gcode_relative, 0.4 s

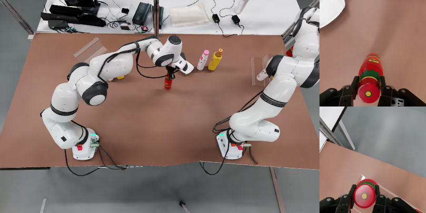R 632 -1039 336, 15 -38 -91, -93 -37 1, 36. L 405 -83 205, 0 0 -100, -98 -20 0, 37. Camera -205 0 1213, 35 -1 -94, 0 -100 1

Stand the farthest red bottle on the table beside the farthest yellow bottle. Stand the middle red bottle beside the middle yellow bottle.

T1 G91 G1 X-0.8 Y0.1 Z0.1 A0.0 B0.0 C0.0 S0.2
T2 G91 G1 X0.0 Y0.2 Z-0.7 A0.0 B0.0 C0.0 S0.4
